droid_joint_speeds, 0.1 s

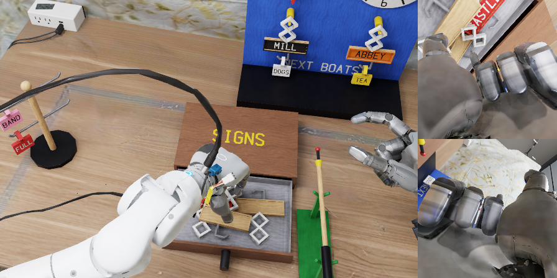R joints -52 -43 -18 -84 35 29 22, 543 -155 262, 6 100 2, -100 6 4, 50, tips -48 -131 235, -46 -194 236, -15 -140 134, 6 -140 130, 26 -146 123. L joints 39 38 50 -122 68 31 -46, 491 33 75, 2 0 -100, 100 -9 2, 44, tips -45 144 226, -45 199 227, -16 156 126, 5 157 121, 24 162 112. Camera 36 -18 883, 59 12 -80, 20 -98 0

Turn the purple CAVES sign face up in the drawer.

[0.05, -0.01, -0.01, 0.03, 0.00, 0.05, 0.11, 0.48, 0.000, 0.000, 0.000, 0.000, 0.000, 0.000, 0.000, 0.000, 0.000, 0.000, 0.000, 0.000, 0.000, 0.000, 0.000, -0.03, -0.11, 0.07, 0.07, 0.07, 0.07, -0.09, 0.50, 0.000, 0.000, 0.000, 0.000, 0.000, 0.000, 0.000, 0.000, 0.000, 0.000, 0.000, 0.000, 0.000, 0.000, 0.000]
